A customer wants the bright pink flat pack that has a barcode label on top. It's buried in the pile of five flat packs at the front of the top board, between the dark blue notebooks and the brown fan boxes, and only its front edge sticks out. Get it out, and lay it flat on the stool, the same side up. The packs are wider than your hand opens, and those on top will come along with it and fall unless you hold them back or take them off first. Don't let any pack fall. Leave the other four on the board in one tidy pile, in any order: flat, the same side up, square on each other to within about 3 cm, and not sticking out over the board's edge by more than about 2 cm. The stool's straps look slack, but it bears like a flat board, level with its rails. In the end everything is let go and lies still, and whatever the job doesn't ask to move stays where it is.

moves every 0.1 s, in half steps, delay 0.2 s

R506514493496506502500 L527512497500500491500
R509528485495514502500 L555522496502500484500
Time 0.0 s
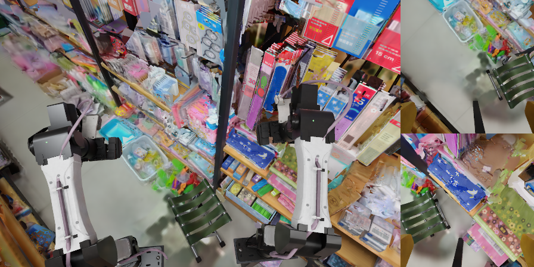C557 R556665353498588547600498509094 L417666342496590544600500509094

R512534482493518503500 L578526494503500477491
R514524481497520503500 L587518490508500473491
R516516482501520502500 L589516489508498468500
R513506485503516501500 L568510492507496475500
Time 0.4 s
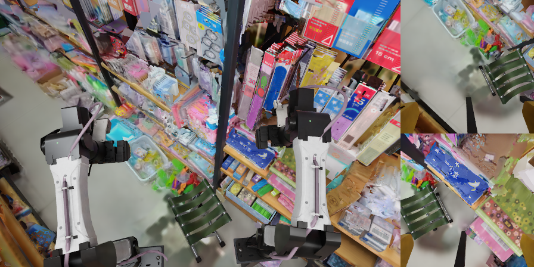C557 R556671351497591541600501505094 L425672342503591541600494507087

R513508485502516499500 L568512492506496473495
R513512485502518499500 L575516491505496472495
R514518483500520500500 L587520488503496468500
R514510487501516502500 L568510490504496474500
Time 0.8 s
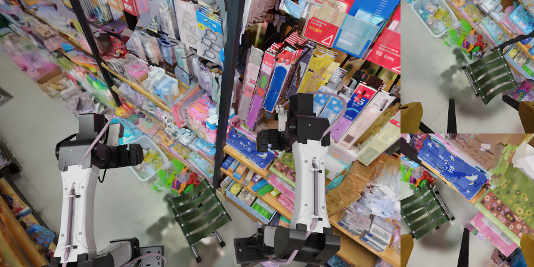C557 R557675349499592539600501499094 L436676341514589543598482507082

R514510487501518502500 L568512490503494472494
R514512487501518502500 L574516489505496472494
R514518483500520500500 L586522486502496469500
R514510487502516499500 L564514487500496474500
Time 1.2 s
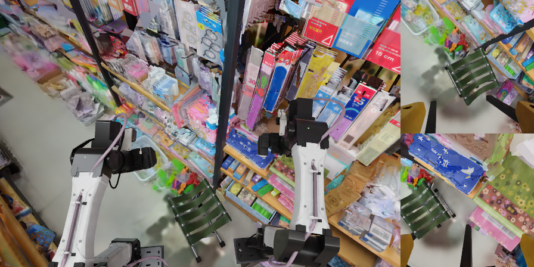C557 R558679346501593536600502492094 L447681340524586544595470506077

R514510487502516499500 L564512487499494472495
R514512487502518499500 L571516488501496471495
R515518485500520500500 L584520483502498469500
R514512487500516500500 L563514483500496474500
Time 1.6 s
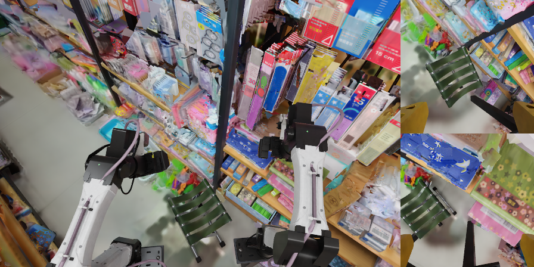C557 R559683344502594533599503485094 L458685339534583545591459506072

R515512489500516500500 L561514484497496473494
R514514487502518499500 L570516489499496472494
R515520485500520500500 L581522484498498470500
R512510488502516499500 L558516483496496476500
